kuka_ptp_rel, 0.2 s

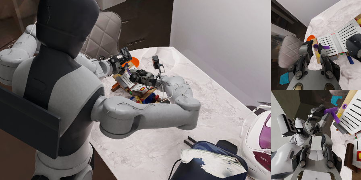R joints -11 -48 -12 -71 73 -34 55, 438 -36 240, -5 100 -4, 19 -3 -98, 32. L joints 8 -60 14 -111 54 57 -49, 501 31 223, 89 -17 -43, -40 -77 -50, 14. Camera -613 -669 1398, 60 35 -72, 50 -87 0

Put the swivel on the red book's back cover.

R: PTP_REL {A1 -1.18, A2 0.40, A3 2.33, A4 2.35, A5 4.52, A6 6.83, A7 2.41}
R: GRIP(33.4)
L: PTP_REL {A1 2.11, A2 0.59, A3 -0.40, A4 1.84, A5 -0.66, A6 -1.37, A7 2.87}
L: GRIP(0.0)
